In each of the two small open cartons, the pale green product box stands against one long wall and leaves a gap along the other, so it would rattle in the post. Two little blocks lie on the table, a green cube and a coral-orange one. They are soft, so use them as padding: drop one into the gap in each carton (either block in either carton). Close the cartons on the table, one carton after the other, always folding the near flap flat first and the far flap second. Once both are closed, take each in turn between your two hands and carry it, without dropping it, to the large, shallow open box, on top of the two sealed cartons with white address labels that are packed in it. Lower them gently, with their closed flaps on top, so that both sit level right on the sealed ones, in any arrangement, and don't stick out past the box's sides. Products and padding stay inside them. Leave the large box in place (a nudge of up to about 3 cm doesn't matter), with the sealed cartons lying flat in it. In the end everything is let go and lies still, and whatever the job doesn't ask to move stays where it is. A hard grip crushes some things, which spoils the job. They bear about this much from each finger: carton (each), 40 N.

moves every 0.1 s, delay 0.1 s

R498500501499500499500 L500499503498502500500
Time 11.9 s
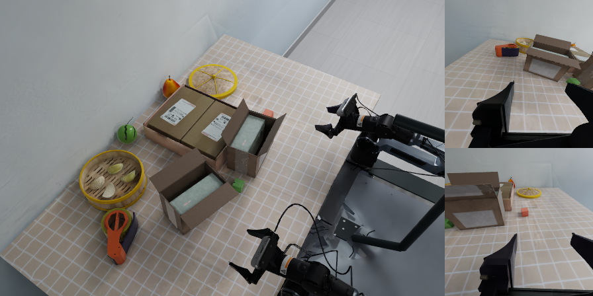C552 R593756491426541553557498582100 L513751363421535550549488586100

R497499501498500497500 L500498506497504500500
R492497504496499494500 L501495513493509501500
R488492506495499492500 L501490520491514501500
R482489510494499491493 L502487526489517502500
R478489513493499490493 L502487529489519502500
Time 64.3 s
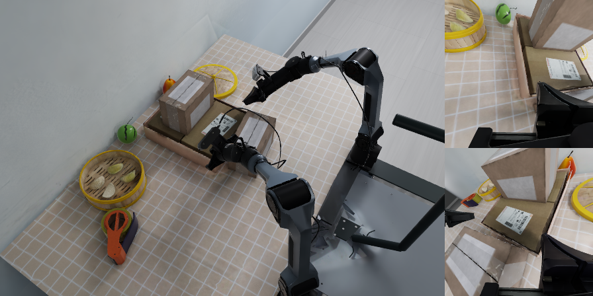C552 R525757509422560482504534594000 L495756451458570558561475575000

R520499486498497505500 L526500489
R516500487498497505500 L523500492501500501500
R513500488499498505500 L520500493
R514501488498498505500 L521501493501499501500
R511500490498498505500 L518501494
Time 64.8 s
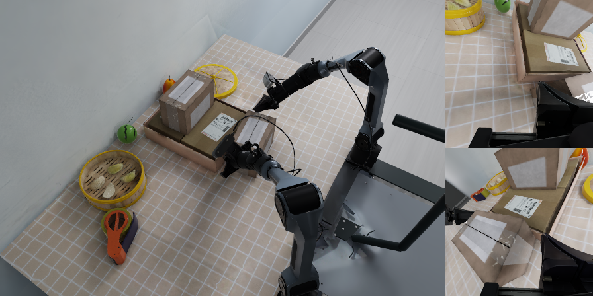C552 R533760503422557476497536593000 L506759447459570558561474575000

R509498492499499504500 L515499495
R506497495499500504500 L511497496
R504497496499500504500 L509496498
R503497497499500504500 L508496499
R502497497499500503500 L508496499
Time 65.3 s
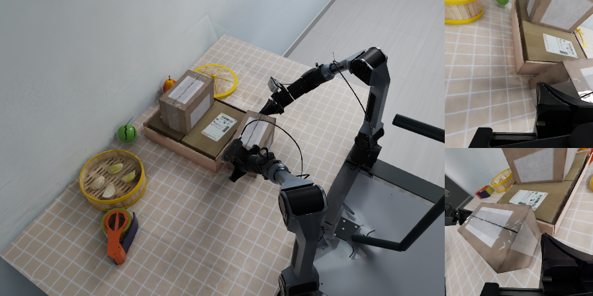C552 R537762499421555473494537593000 L511762446459571558560473576000

R503498496499500503500 L507496499
R503498496499500503500 L507495499501500501500
R501497498499500503500 L505495499
R500495500499501503500 L503494500
R499494501499501503500 L501494499
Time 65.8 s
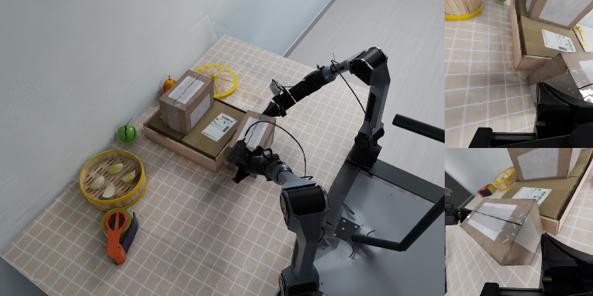C552 R538763498421554472492537593000 L514763445459571557560473576000

R498495501499502502500 L500493500
R498494502 L500493500
R498494502 L500493500
R499495501 L500494500
R499497501 L500496500
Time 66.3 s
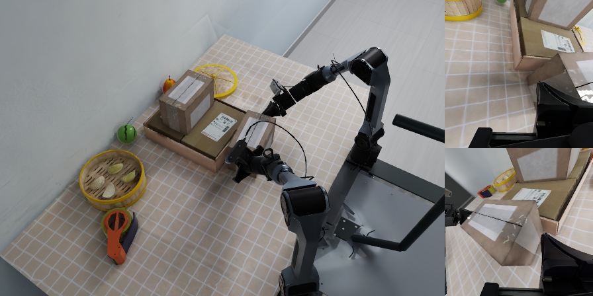C552 R538762498420553472493537593000 L514761445458570558560473576000

R500498500
hold
hold
hold
hold
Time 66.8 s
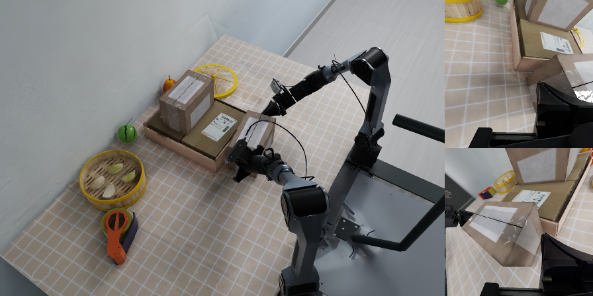C552 R538762498420553473493537592000 L514761445458570558560473576000

R499499498 L501500501
R498498496 L503500502
R496497491 L505500506
R495498487500499500500 L507499509
R494497482499498500500 L509497513502501499500
R494498481499497500500 L512498516503502498500
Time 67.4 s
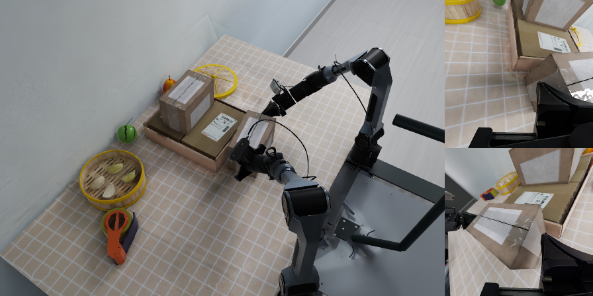C552 R537760494419551471492539592000 L516760447458569559561473574000

R494496480499496501500 L516497518504504497500
R495495479498494502500 L520496520505506495500
R495493475497492503500 L524494523505509495500
R495491470496490504500 L529491526507511495500
R495489468495490504500 L531489527507512494500
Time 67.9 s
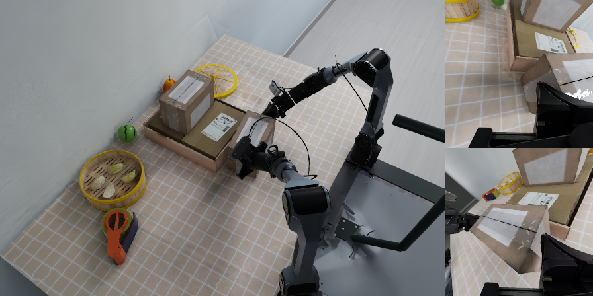C552 R536759493419551471492539592000 L516760448458569559560472575000

R495487467495489504500 L533487529508512494500
R498479466495489504500 L534477528508513495500
R501471465495489504500 L535468528509514496500
R507460463496489503500 L536451527511515498500
R511453461496489502500 L537435526513515499500
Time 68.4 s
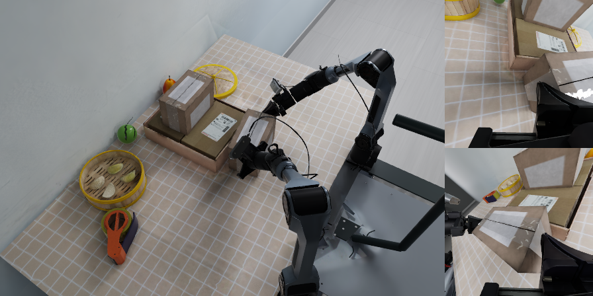C552 R537754492418550472493539592000 L517757447459570558559472576000

R508464463496489502500 L535443528513515499500
R508462465496489501500 L532438528513515499500
R509457466497490500500 L530432528513515500500
R506463467496489501500 L530440529514515500500
R498466471496490501500 L521443531514514501500
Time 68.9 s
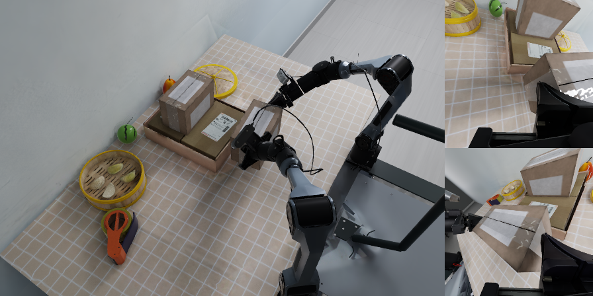C552 R541740490418551475496539592000 L518741446459569560562473574000

R491469475497490501500 L512445534513513502500
R479471480497491501500 L499451539512513502500
R470476483497491502500 L490458542512512502500
R473485482498491501500 L494469541511511501500
R470492484498491501500 L491478542510510501500
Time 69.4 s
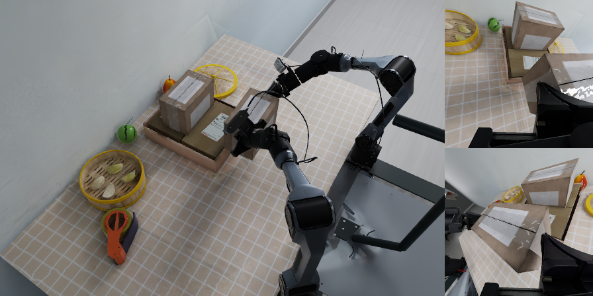C552 R534732494417551476498539592000 L510732451460568561566475571000

R465494486499491501500 L488481544510509501500
R464495486499491501500 L488482544510509501500
R461494487499492501500 L486483545510509501500
R460494487499492502500 L487483544510509500500
R461493485499492502500 L489484543509508500500
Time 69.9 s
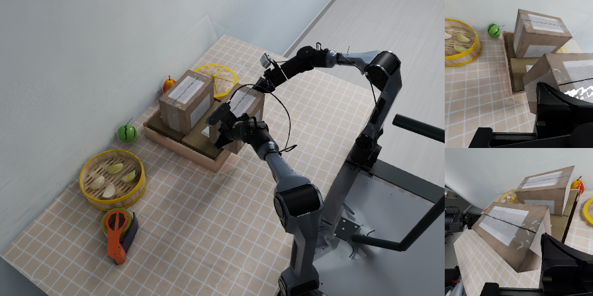C552 R522732500417552478500539592000 L497732458461569561568477570000

R472493480499491502500 L500484537509508500500
R475493478499491502500 L505484535509507500500
R476493477499491502500 L507484534509507500500
R476493477500491502500 L507484534510507500500
R478492475500491502500 L509484533510507500500
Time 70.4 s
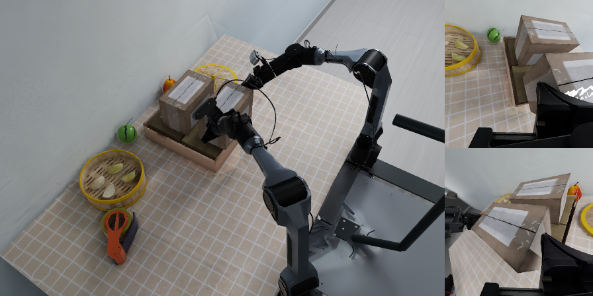C552 R514733504417551479501539592000 L489733462463570561569477569000

R480492474499490501500 L511484532509506500500
R482492472499490501500 L514484530509506500500
R483493471499490501500 L515484529509506500500
R484493470499490502500 L516484529509506500500
R483492471499490502500 L515484529509506500500
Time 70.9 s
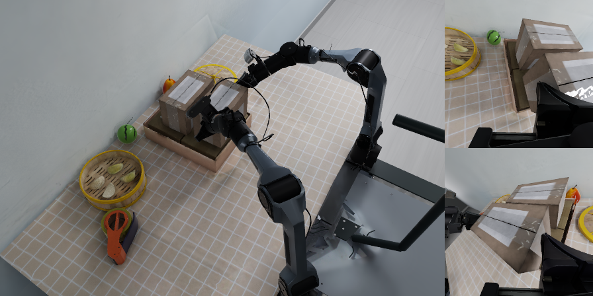C552 R510733507417552480502538593000 L485733464463570561569477569000

R484492470499490502500 L516484529509506500500
R486492469498490502500 L518484528510506500500
R488492467498490502500 L520484527509506500500
R490492467498490502500 L521484526509506500500
R490492466498490502500 L521484526510506500500
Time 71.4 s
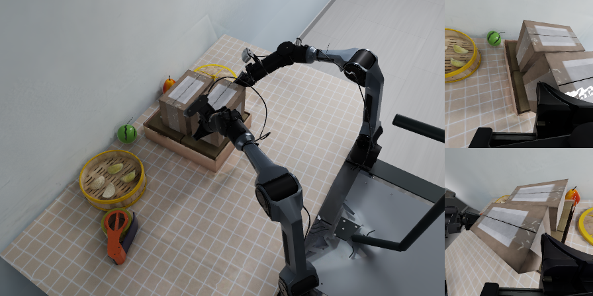C552 R509733508417552480501538593000 L484734465463570560569477569000

R490492466498490502500 L521484526510506500500
R490492466498490502500 L521484526510506500500
R490492466498490502500 L521484526510506500500
R490491466499490502500 L522484526510506500500
R489493467498490502500 L521486527510506500500
R488495467498490502500 L520488528510506500500
R486500469498490502500 L518493530510506501500
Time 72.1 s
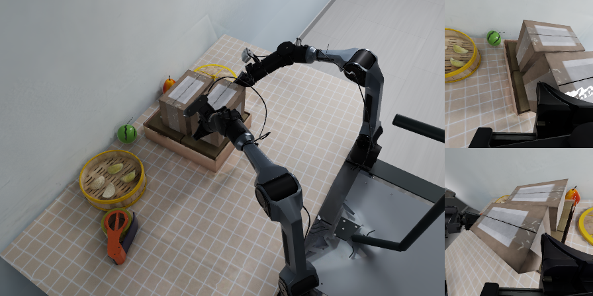C552 R509734508417552480502538593000 L484734465463571560569477569000

R484504470498490502500 L516497532510507501500
R484506469498490503500 L515500533510507501500
R484505469499490503500 L516500533510507501500
R486501468499490504500 L518495531510506501500
R488501465498490503500 L520494529510506501500
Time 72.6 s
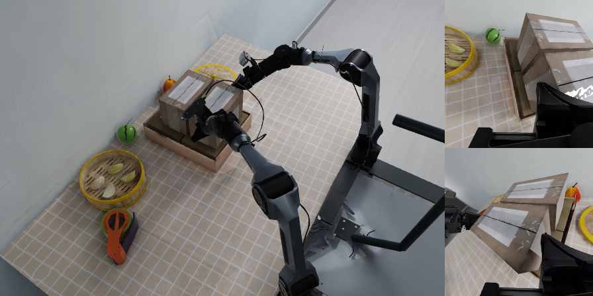C552 R507739509417552480502537593000 L481739467464571560569477568000

R489501464497490503500 L521494528510506501500
R489502464497490503500 L521494528510506501500
R490502464497490502500 L521495528510506501500
R490502463497490502500 L522495528510506502500
R490501463497489502500 L522494527509506501500
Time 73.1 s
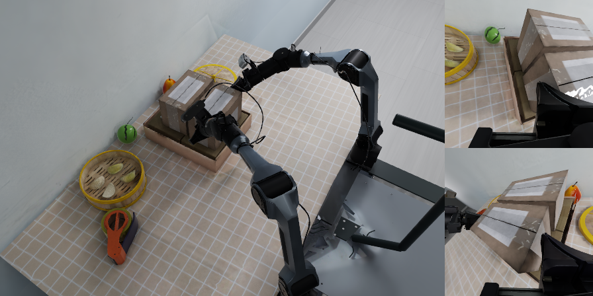C552 R506741510416551481502537593000 L481742467463570561570477568000

R490500462497489502500 L523494527509506501500
R491500461497489502500 L523495526508506501500
R491500461497489502500 L523495526508506501500
R491500461497489501500 L524494525507506500500
R491499461497488501500 L524494525507506500500
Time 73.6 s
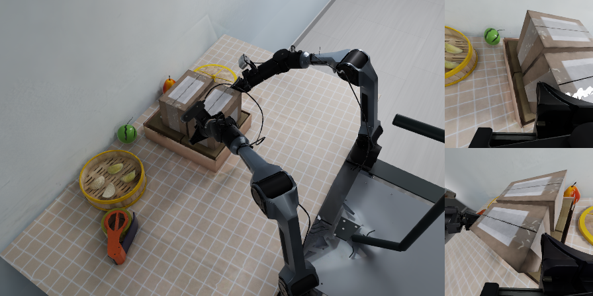C552 R506742510415550482502537593000 L480742468463569562570477567000

R491499461497488501500 L524494525507506500500
R491499461497489501500 L524494525507506500500
R492499461497489501500 L524494525507506500500
R492499461497488501500 L524494525507506500500
R491499461497488501500 L524494525507506500500
R491499465497490501500 L522496523506505500500
R492500469498491501500 L519497521505505500500
R493501480499495501500 L513499516504504500500
R493501490500498500500 L508501512503502500500
R496502500501500500500 L500502506503501500500
R500502510501502500500 L493502501503500500500
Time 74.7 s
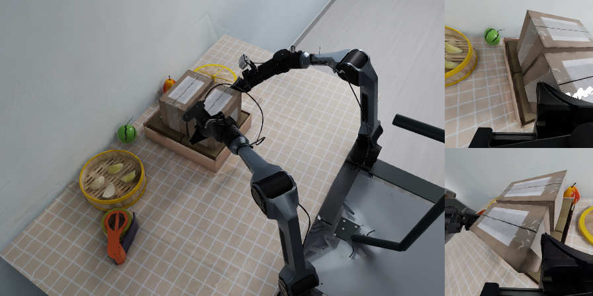C552 R506742510415550482502537593000 L480742468463569562570477567000

R506501518501502500514 L488502492503500500514
R512501525501502500507 L484500482503499500507
R520498529502502500520 L485494473503499501520
R526496528503500500515 L488488469504499501515
R530494525503499499534 L493484468504499502534
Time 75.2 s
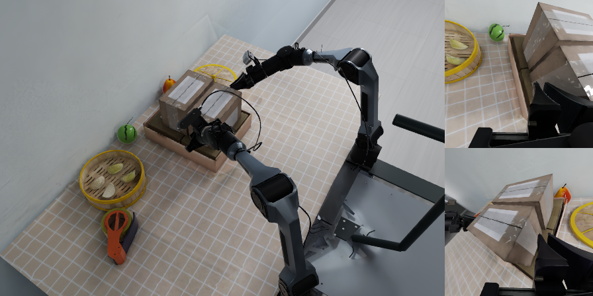C552 R511741518415549484504538592022 L478744459464570561570477567022

R533492522503499499525 L495483467504499502525
R533492520502499499537 L496483468504499502537
R531493518502499499525 L497485471504500501525
R524495514502499499513 L496487478504499501513
R520496511503499499522 L496489482504499501523
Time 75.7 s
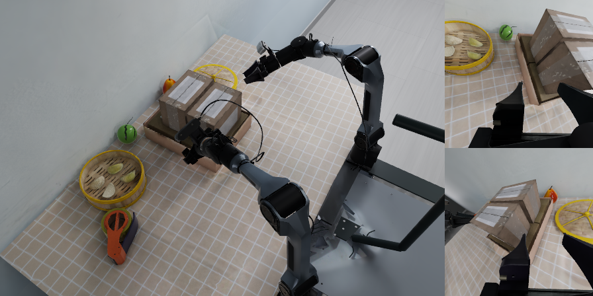C552 R524737527415549484504538592070 L478740446464570562570476567070

R516497509503499499521 L496490485503499502522
R514497508503499499511 L496490488503499502512
R512498507 L495490490503499502500
R510498506 L495491492503499501500
R507499505 L495493494503499501500
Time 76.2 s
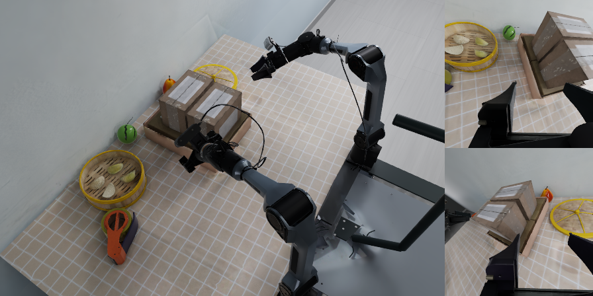C552 R530736530415550484504538593090 L478738440464569563571476567092

R507499505502499500509 L496494494503499501508
R507498506502499500509 L496495494503499501508
R508498506502499499505 L496494493503499501505
R505498505 L495494495503499501500
R503498504503499499500 L495494498503498501500
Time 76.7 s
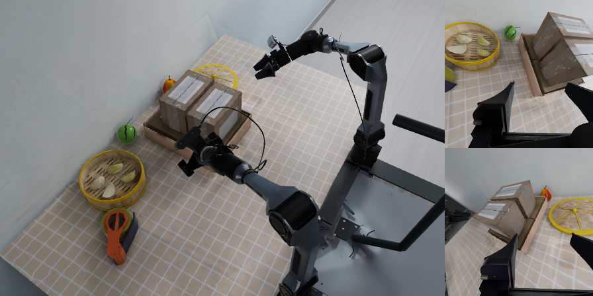C552 R533736531415550483504538592099 L479737437464569563571476566099

R500497504 L495495500502498501500
R499497504 L495495501
R499497504 L495495500
R499497504 L494495500
R500498503 L495495501
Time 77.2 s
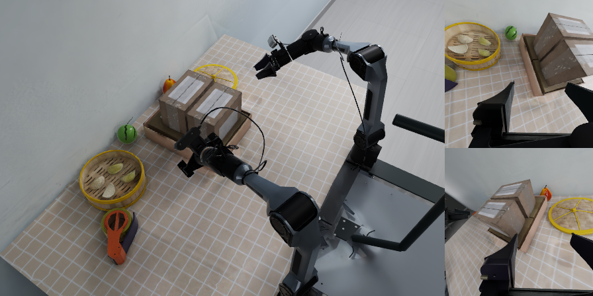C552 R533735531415550483503537593099 L478737437464569563570476567099

R500499502 L496495501
L497496501
L497496501
L498497501
L499498501
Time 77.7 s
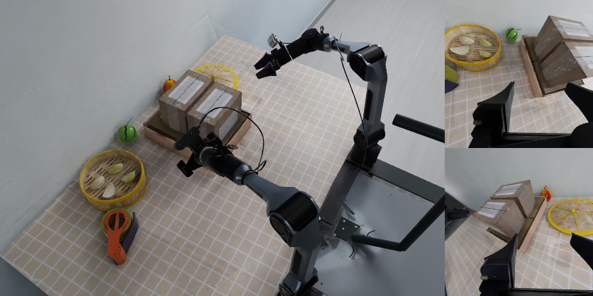C552 R533735531415551483503536593099 L477736437463568563570476567099

hold
hold
hold
hold
hold
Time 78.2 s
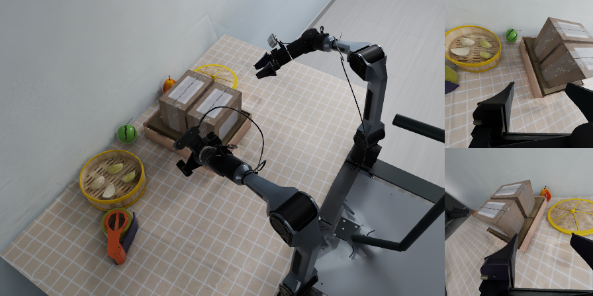C552 R533735531415551483503536593099 L477736437462567564570476567099

hold
hold
hold
hold
hold
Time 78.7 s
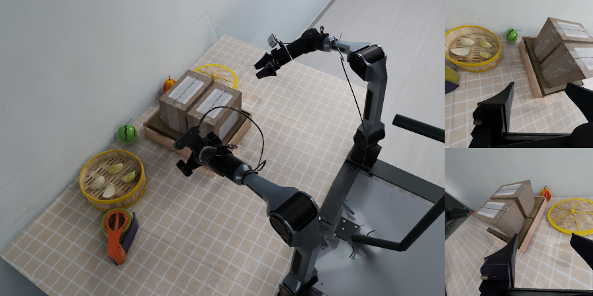C552 R533735532415551483503536593099 L477736437462567564570476567099

hold
hold
hold
hold
hold
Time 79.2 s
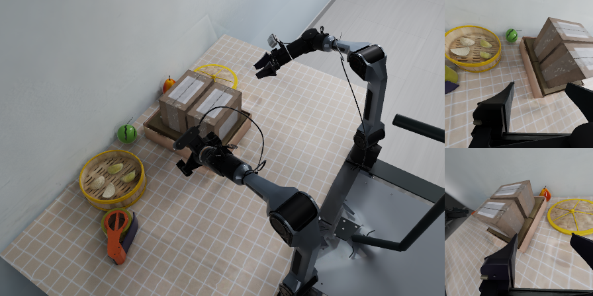C552 R533735532415551483503536593099 L477736437462567564570476567099

done
